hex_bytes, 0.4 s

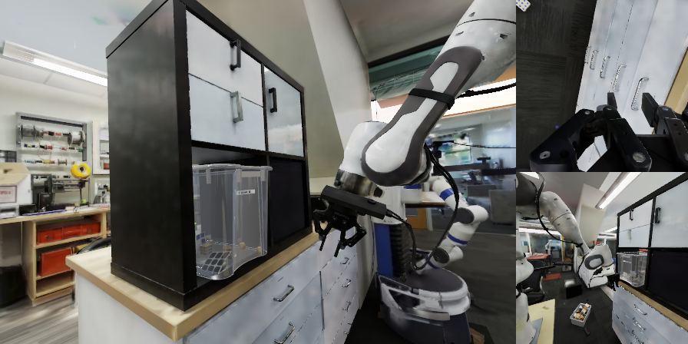R 184 194 582, -31 93 22, -85 -37 36, 35. Camera 284, 0 -4 100, 100 6 0

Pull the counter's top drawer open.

5D497EB816BF73699AACF
